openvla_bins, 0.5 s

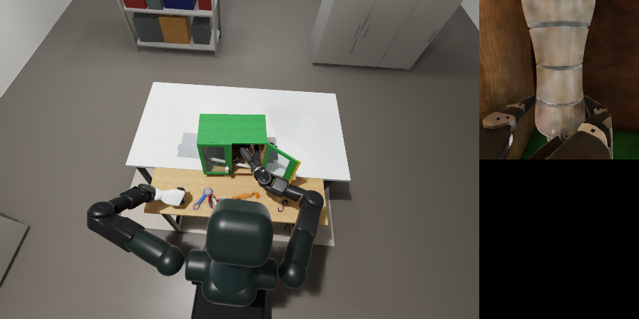R 51 -89 1238, 14 -85 50, -99 -14 4, 55, tips 22 57 204, 18 131 202, 3 69 135, -20 76 137, -43 84 138. L -324 205 1296, 12 11 99, 93 34 -15, 31, tips 6 86 185, 10 139 181, 20 97 133, 42 104 129, 65 111 125. Camera 1277, 2 -49 -87

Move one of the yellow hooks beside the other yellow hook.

126 122 164 128 127 127 30 128 128 128 128 128 128 128 128 128 128 128 128 128 128 128 128 128 128 128 128 128 0 128 128 128 128 128 128 128 128 128 128 128 128 128 128 128
